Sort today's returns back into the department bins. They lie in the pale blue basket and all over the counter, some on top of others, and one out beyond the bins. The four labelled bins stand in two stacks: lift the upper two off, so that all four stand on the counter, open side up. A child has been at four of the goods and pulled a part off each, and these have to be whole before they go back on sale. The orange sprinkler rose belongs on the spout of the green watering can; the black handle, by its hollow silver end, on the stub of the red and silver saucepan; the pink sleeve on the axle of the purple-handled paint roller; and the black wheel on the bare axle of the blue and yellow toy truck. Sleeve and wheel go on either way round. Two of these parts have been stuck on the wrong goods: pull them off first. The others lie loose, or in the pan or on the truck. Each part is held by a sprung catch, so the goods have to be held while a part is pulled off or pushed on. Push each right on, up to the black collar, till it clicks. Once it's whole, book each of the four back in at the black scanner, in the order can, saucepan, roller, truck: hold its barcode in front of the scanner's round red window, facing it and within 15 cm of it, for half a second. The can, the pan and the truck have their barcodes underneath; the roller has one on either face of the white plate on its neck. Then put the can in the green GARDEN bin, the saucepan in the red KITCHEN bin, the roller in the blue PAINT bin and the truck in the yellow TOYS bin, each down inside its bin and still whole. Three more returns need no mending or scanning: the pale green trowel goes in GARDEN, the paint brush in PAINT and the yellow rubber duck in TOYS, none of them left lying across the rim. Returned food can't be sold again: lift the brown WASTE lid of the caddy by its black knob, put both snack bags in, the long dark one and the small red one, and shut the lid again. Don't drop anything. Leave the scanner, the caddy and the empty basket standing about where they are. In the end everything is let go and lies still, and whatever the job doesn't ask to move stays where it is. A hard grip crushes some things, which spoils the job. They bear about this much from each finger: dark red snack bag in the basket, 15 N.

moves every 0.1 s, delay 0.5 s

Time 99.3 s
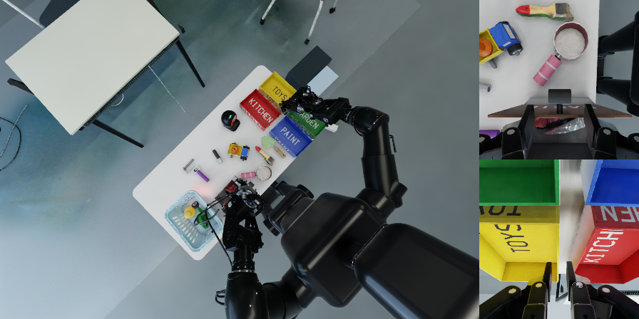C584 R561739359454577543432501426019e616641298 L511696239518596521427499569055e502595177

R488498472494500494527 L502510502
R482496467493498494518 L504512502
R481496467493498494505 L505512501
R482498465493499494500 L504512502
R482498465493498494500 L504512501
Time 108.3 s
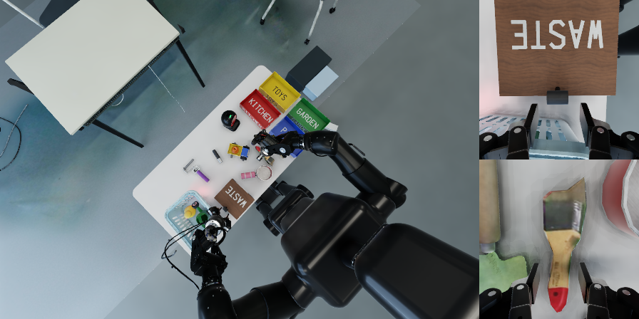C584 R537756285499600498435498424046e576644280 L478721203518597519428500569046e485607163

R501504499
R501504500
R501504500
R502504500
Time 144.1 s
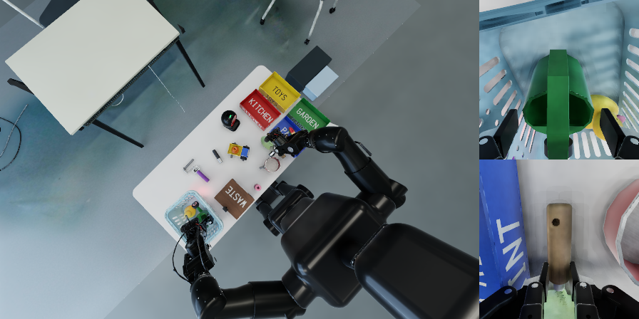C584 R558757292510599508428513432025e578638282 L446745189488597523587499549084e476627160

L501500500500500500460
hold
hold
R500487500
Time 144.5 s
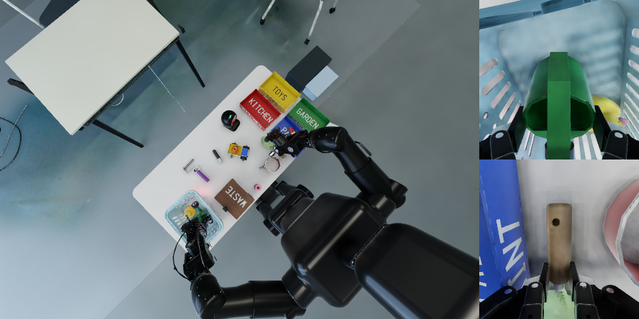C584 R558757292510599508428513432025e578638282 L446746190488597523587499548068e476628160

R500474500
R497465502
R497464503
R498464502 L501487500
R498464503 L501473500
R497477502 L497467503
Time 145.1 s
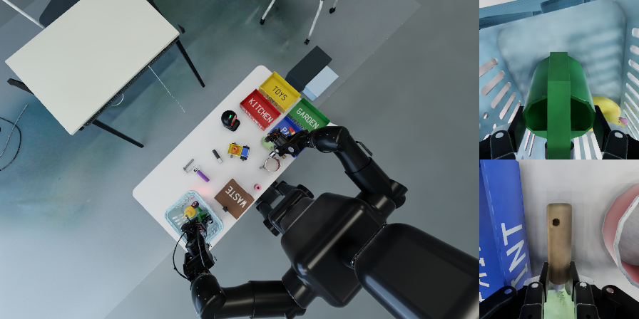C584 R559755292511599507428513432025e578635282 L446746190488597523588499548068e476628160

R497491502e496490492 L497471504
Re493495491 L498476503
L499485502
L499488502
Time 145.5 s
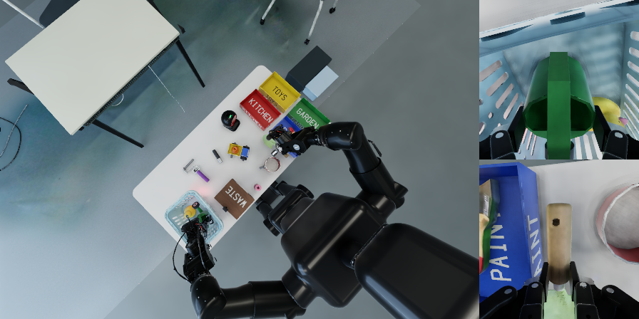C584 R559741292511599507428513432025e581624281 L447743189489597522588499548068e477626159

L500489501
L500488502
L500489502
L500491501
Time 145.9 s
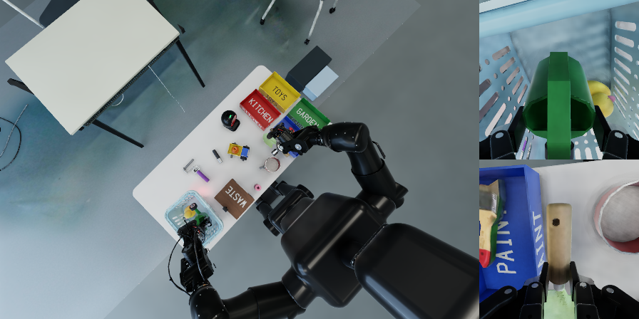C584 R558738292510599508428512432025e581620280 L446734189488597522588500548068e479618156

L500491501
L500491501
L500492501
L500495501
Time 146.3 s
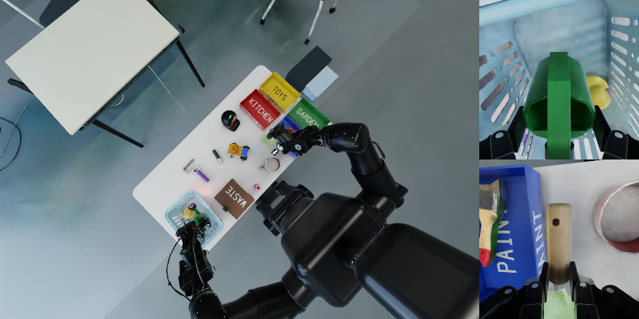C584 R558737292510599508428513432025e580620279 L446730189488597522588500548068e480615155

L500498501
hold
hold
hold
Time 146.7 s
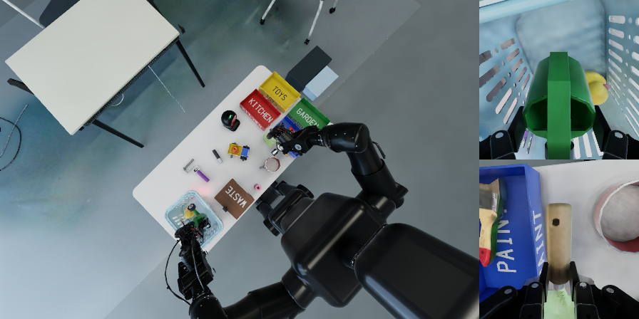C584 R558737292510599508428513432025e580619279 L446727189488597522588500548068e481613154

R503499503500506501490 L501485504500502500490
R506498506500512502490 L502470508499503500490
R507497509501513502490 L501465511500503501490
R507497508500512501490 L502465513501504501490
R507497508500513501490e502495499 L505465513500505500490
R507498509500513502490e501495498 L505465514500505500490
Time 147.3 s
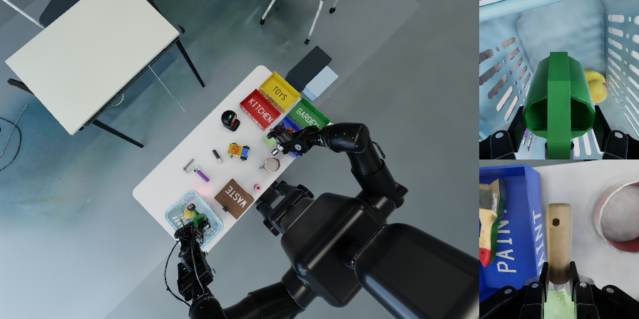C584 R558737292510599507427512433025e581619279 L446725189488597522588499548068e481612153

R506497509501513502490 L509468517500505501490
R508497509500515502490 L512469519500506501490
R507498508500512502490 L510478515500505501490
R507499508501512502490 L513485519500506501490
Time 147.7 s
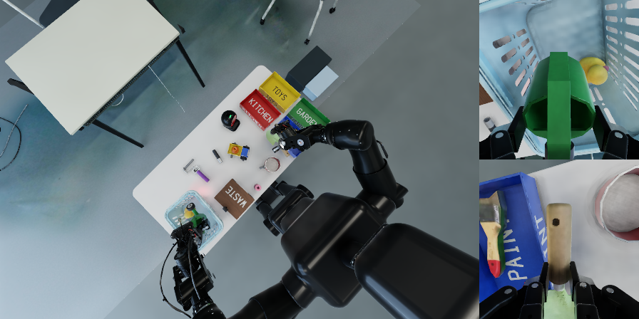C584 R561737294509599505416510447025e583618281 L448713193490597522590499544068e486605152

R507499507500514501490e501497499 L521490523500507500490
R508499507500512501490e499497497 L521491523500508500490e505495506
R504498508501510502490 L521497521499508500490
R505498507500512501490 L524502523499508499490
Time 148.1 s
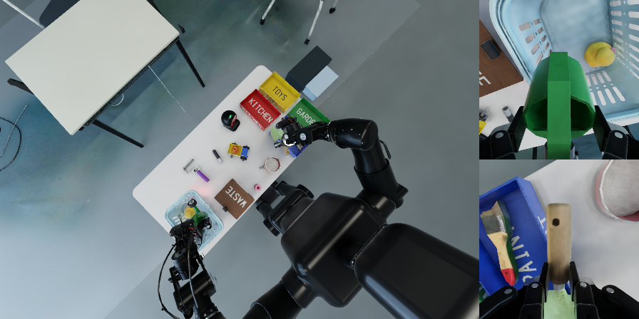C584 R564736297507600504407508464025e585617281 L451701199492597522593499538068e490599152

R507499508500513501490 L527506525499508499490
R505500506500508501490 L516505514499505500490
R506500504500508501490 L517507514499506500490
R507500505500511501490e500498499 L522509519499507500490
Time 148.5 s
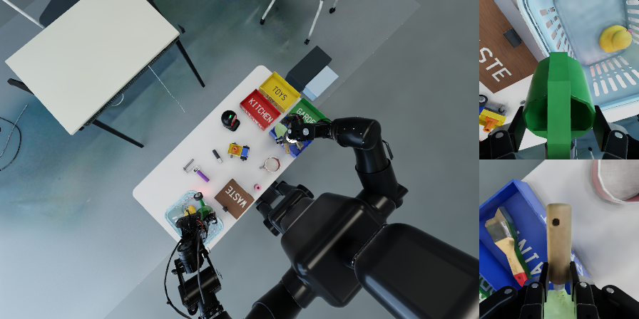C584 R567735299505600503402506481025e586616282 L459697207494597523596499529068e493596154

R509500507500513501490e500498499 L528511524499508499490
R504499505500507501490 L517508513498505500490
R503499505500507501490 L517509513499505500490
R505499507500511501490 L521512518499507500490
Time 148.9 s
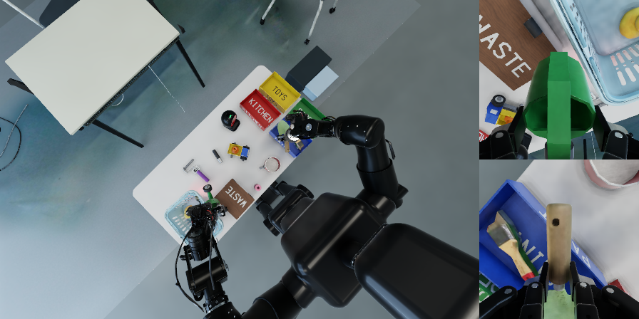C584 R568735301504600502400504495025e588615283 L467698215497597523598499520068e494596160

R508499509500513501490 L528514522499508499490
R506500505500508501490 L516510513499505500490
R506501505500508501490e499500499 L516509513500505500490
R506501505499511501490e499500499 L520512519500506500490e500509517
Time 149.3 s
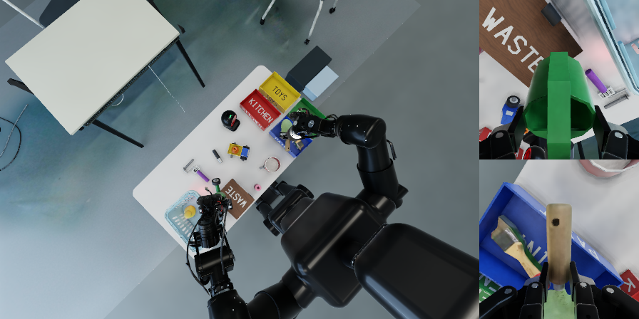C584 R570735303503600501400503509025e588615283 L475701223499597523599499512068e495596167

R507499507500512500490 L527514523500508500490
R504499505500507501490 L516511512499504500490
R505500506500507501490 L517511512499504500490
R506500506500511501490 L521513518500506500490
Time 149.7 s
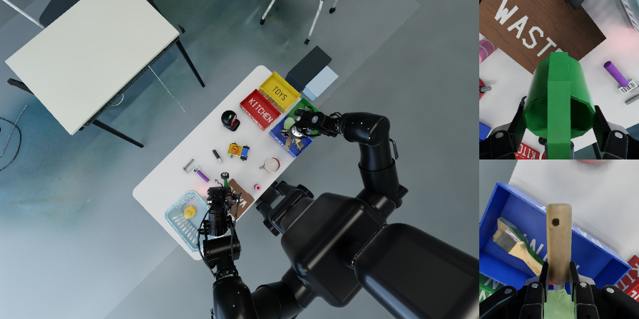C584 R572734305501600501403501523025e591615284 L483704230501597523600498503068e496598173

R508500507500513501490 L528516522500508500490
R506500504499508500490 L516511512500504500490
R507501504499508500490 L517512512500504500490
R506501506500511501490e501501501 L521516517500505501490
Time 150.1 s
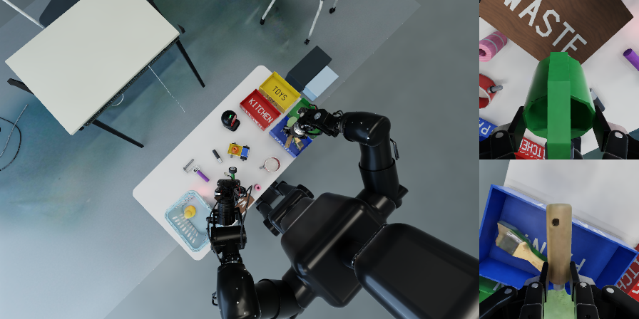C584 R574734307500600500407500536025e591614285 L491708236503597523600498496068e497601180

R508500508500513501490e502500501 L528520520500507500490
R505500505500507500490 L517513511500504500490e498515510
R505500505500508501490 L516515511500504500490e495517509
R506500506499511501490 L519519514501504500490
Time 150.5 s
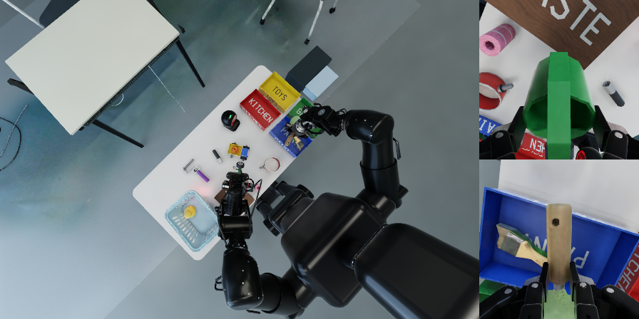C584 R576734309499600500412499548025e593614286 L499713243505597523599498488068e499604187

R509500507499513501490 L525524516501505500490
R506501505500508500490 L517516509500504500490
R507501505500509500490 L515519508500503500490e496523509
R507501507499513501490 L515526511500503500490e494531510
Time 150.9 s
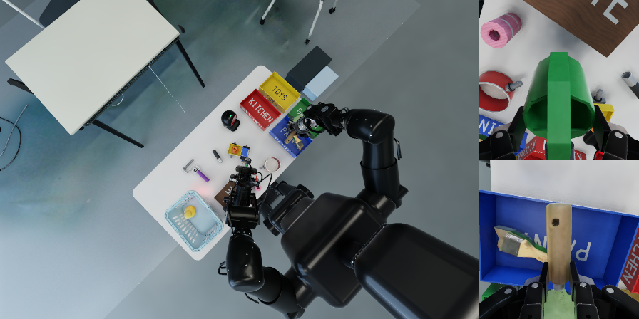C584 R578734311497600500420498560025e594615286 L507718250506597523598499481068e501609193

R508501507499512501490 L517527508
R509500508499514501490 L510528503
R510500510499518502490e507502504 L505530501
R511500512499520502490e509502504 L502533498e490534501
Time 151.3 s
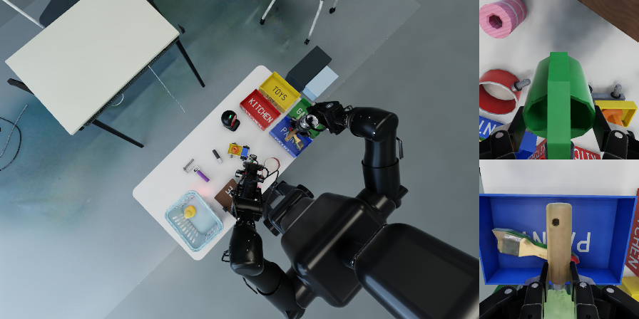C584 R579734313496600500429497571025e597615288 L514725255507597525597500475068e502616199

R512501511499519501490 L502533498e489537498
R511501511498519501490 L502525497
R511500511498519502490 L501517497
R510500512499519502490 L502508500500501500516
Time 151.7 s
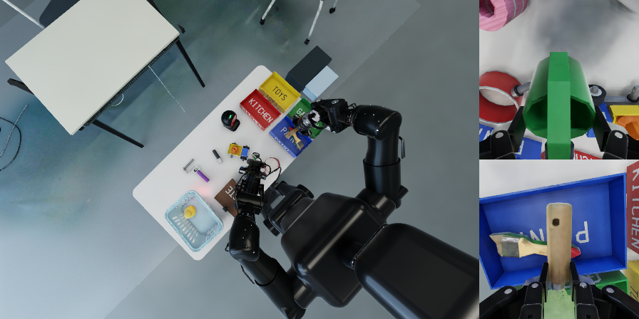C584 R582733316494600500445497583025e600615289 L518735258508597525596499474068e501626202

R511500511499519502490 L501504500500501500516e493511495
R510501511498519502490 L501501500500500500514e491511493
R510501511498520502490 L500502498
R510500511498519502490 L499492496
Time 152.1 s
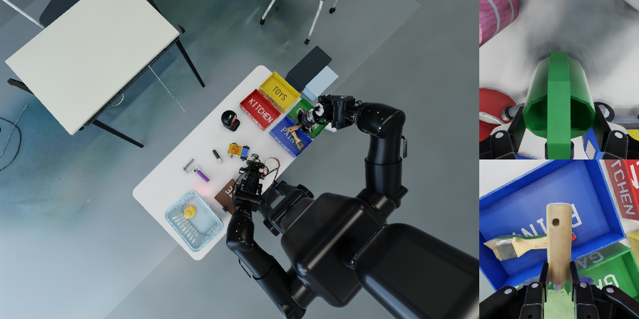C584 R585733320492600500470497595025e604616291 L518745258507597524596499474068e498637202

R511500511498519502490e520505505 L500482495
R510500511498519502490e521506505 L497476498e488488488
R510501511499517502490 L497478499e488492488
R508501508499512501490 L497484498
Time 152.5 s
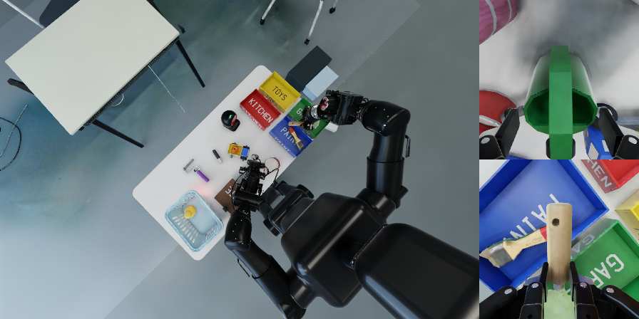C584 R589733325489599501497498600025e609617293 L519746258507597524596500473083e496640201

R507501507499512501490 L498492499
R507500508498513502490 L499497500
R508500508499512501490
R505501504499507500490e512504502
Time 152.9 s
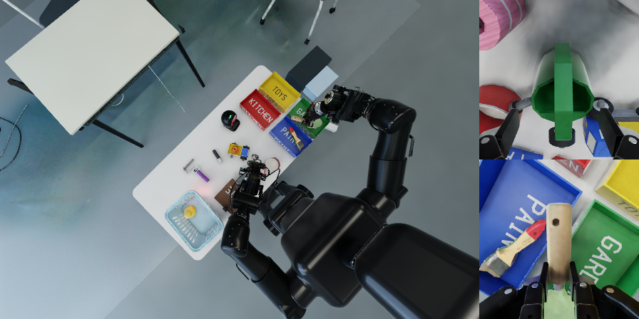C584 R592733329487599502523501597025e614619294 L519739257508597524596499473083e494636199

R503500503499506501490e512504502 Le495507495
R506500505499508501490 Le494507495
R508501506499509501490
R506501506499509501490
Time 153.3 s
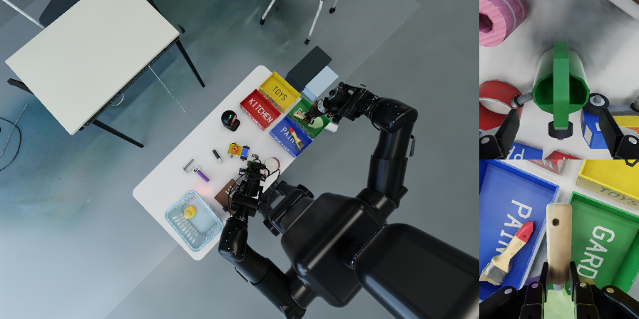C584 R594732332486599503540503592025e617621295 L518737256508597524596499473083e493635197

R505501504499507501490
R502500502500503500490
hold
hold
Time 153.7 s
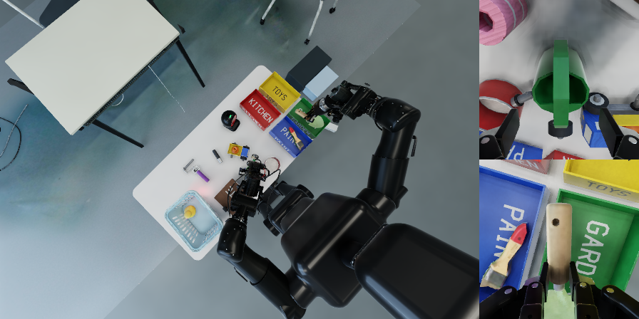C584 R596732334485599503549505587025e620622295 L518737256508597524596499473083e492636196

hold
hold
R501509501501502502490
R503517502502504503490
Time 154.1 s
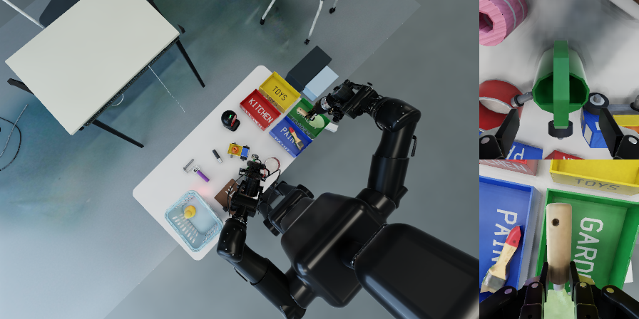C584 R597732336485599504555505583025e621622296 L518737256508597524596499473083e492637196

R506524500500504501490
R505525498
R502525498
R502525498
R502525498e500521503
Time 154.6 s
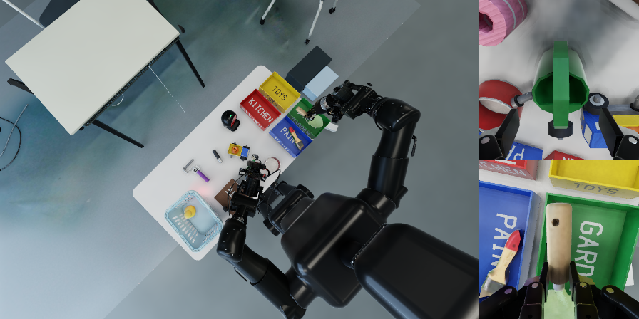C584 R596734336483598506556505582024e621624296 L518737256507597524596499473083e491637196

R502525497e501522502
R504520498
R504515498
R501507498500499500516
